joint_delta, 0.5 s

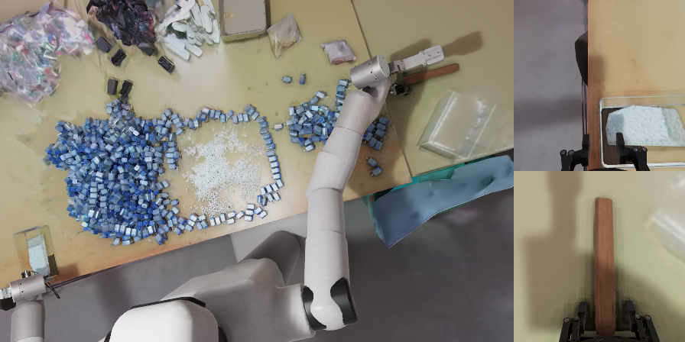R joints 47 10 44 -42 27 27 -66, 457 -611 5, -2 -53 -85, -100 4 0, 49. L joints -81 108 111 -89 -134 -9 55, 180 798 116, 0 74 -67, 100 0 0, 33. Camera 221 -302 1116, 10 19 -98, -28 -94 -21

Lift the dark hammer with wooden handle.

R500500500500500500500451 L499500499500500500501501
